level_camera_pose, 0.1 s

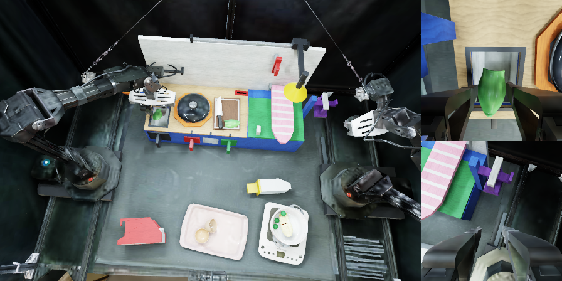R 432 715 353, -14 86 49, 97 1 26, 25. L -185 859 456, 2 100 1, 100 -2 -7, 33. Camera 990, 1 93 38, 100 -1 0
R608679338486586549597501526025 L454715364502600501600498493033

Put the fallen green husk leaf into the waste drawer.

R608679338486586549597501526026 L454714364502600501600498493048
